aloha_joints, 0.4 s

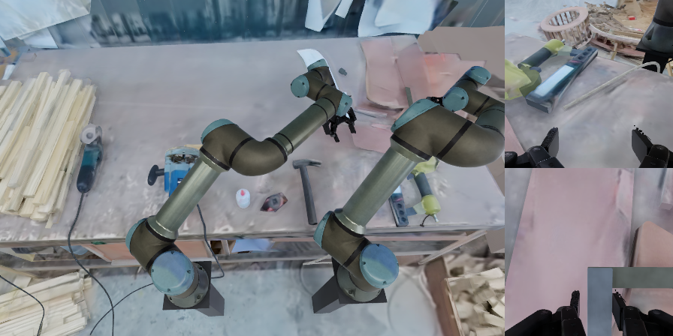R joints 43 -48 68 -106 -83 53, 619 -720 72, 4 15 -99, 99 -17 1, 38. L joints 44 -27 29 -79 -138 -68, 529 -331 149, -64 -39 -66, -50 87 -3, 80. Camera -188 49 1080, 53 1 -85, -3 -100 -3
[0.769, -0.471, 0.509, -1.380, -2.403, -1.194, 0.92, 0.751, -0.834, 1.193, -1.846, -1.446, 0.925, 0.44]

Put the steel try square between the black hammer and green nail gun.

[0.769, -0.471, 0.509, -1.380, -2.403, -1.194, 0.92, 0.751, -0.831, 1.208, -1.863, -1.446, 0.925, 0.00]
